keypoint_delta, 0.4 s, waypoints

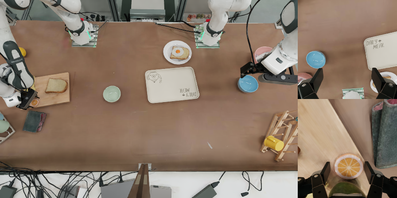R -792 1014 322, 0 100 0, -35 0 -94, 72. L 478 612 319, 3 100 4, -99 3 13, 88. Camera 1035, 1 95 33, 100 -1 0

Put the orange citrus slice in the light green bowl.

R501496499482501450520501552
